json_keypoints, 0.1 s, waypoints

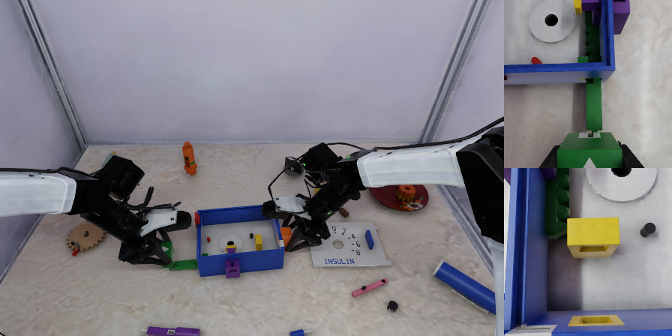R 306 -73 61, -7 56 -82, 99 11 -1, 54. L 257 196 78, 7 -53 -84, -99 -11 -1, 40. Camera -169 10 665, 77 0 -64, 0 -100 0
{"right": {"points": [313.8, -140.0, 159.5, 268.8, -76.5, 60.9, 342.6, -68.6, 60.3]}, "left": {"points": [249.0, 260.0, 179.2, 227.3, 192.7, 77.7, 286.8, 199.3, 78.3]}}

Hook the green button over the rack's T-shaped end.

{"right": {"points": [313.9, -140.7, 159.7, 271.3, -76.0, 61.6, 341.1, -68.9, 61.0]}, "left": {"points": [245.4, 261.8, 175.1, 225.5, 196.1, 73.2, 278.4, 202.1, 72.9]}}
